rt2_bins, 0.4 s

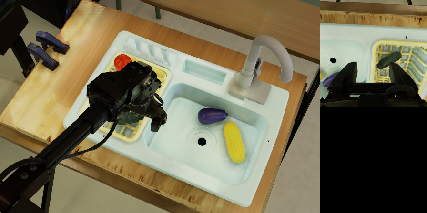R 325 -44 138, 5 2 -100, -7 100 2, 51. Camera 44 -220 830, 41 20 -89, 43 -90 0

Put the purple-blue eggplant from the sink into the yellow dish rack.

0 146 105 119 141 120 78 25
